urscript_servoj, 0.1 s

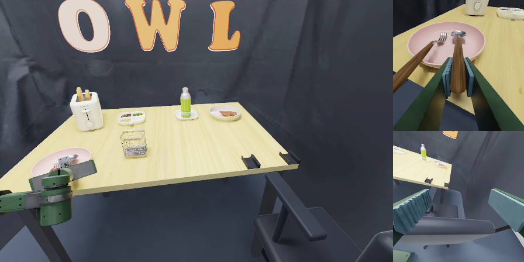R joints 148 19 -66 -139 111 83 33, 341 -468 303, 94 1 -34, 13 -94 32, 86. L joints 13 47 -3 -124 -24 112 -104, 624 457 48, 69 49 -53, 58 -82 0, 16. Torso joints 466. Base. Camera 130 1 486, 88 3 -48, 3 -100 0
servoj([2.5882, 0.3273, -1.1492, -2.4202, 1.9386, 1.4502, 0.5842]) # right
rq_move(0) # right
servoj([0.2208, 0.8231, -0.0590, -2.1579, -0.4173, 1.9580, -1.8077]) # left
rq_move(208) # left
set_torso([0.466])
set_base([0.000, 0.000, 0.0000])

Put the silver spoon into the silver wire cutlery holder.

servoj([0.2000, 0.8231, -0.0757, -2.1622, -0.4418, 1.9726, -1.7942]) # left
rq_move(255) # left
set_base([0.000, 0.000, 0.0004])
